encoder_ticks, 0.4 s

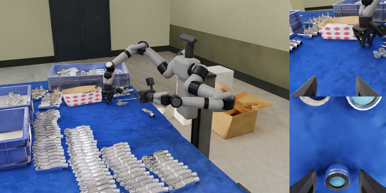R joints 44 152 50 -97 20 -36 -54, 479 -258 14, 0 0 -100, 56 83 0, 43. L joints 44 79 58 -143 76 0 -41, 393 149 199, 46 -89 -5, -88 -45 -15, 39. Camera 910 1703 780, -32 -88 -34, -94 34 0
2545,3772,2619,946,2277,1633,1436,43,2546,2947,2713,426,2916,2047,1586,39

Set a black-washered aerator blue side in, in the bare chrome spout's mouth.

2547,3773,2619,947,2277,1634,1437,11,2546,2947,2713,426,2916,2047,1586,40
